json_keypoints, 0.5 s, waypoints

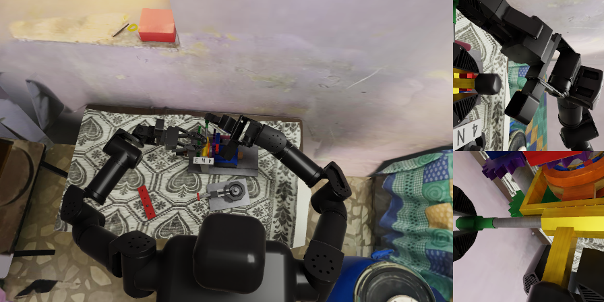R 570 107 157, 47 72 -51, -1 59 81, 17. L 446 122 182, -1 -97 -23, -100 1 0, 23. Camera 68 15 1243, 32 1 -95, 6 -100 1
{"right": {"points": [513.4, 20.4, 218.3, 570.2, 95.8, 142.0, 569.7, 117.5, 172.0]}, "left": {"points": [447.4, 239.3, 209.2, 424.7, 122.7, 182.0, 468.1, 122.3, 182.0]}}

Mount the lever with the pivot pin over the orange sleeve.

{"right": {"points": [502.1, 20.7, 219.1, 558.8, 101.2, 149.7, 558.5, 112.9, 166.0]}, "left": {"points": [447.4, 239.2, 209.0, 424.9, 122.5, 181.7, 468.1, 122.2, 181.8]}}
